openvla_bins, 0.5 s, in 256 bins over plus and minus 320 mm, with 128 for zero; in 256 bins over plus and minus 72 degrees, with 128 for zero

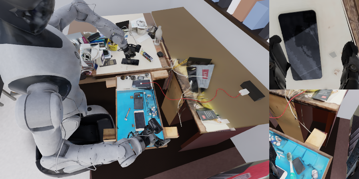R 150 220 735, 81 -26 53, 53 70 -48, 120. L -22 -269 1233, 42 58 69, -23 81 -54, 87. Camera 927, 0 -56 -83

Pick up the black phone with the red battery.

128 128 128 128 128 128 255 126 126 131 128 126 126 185
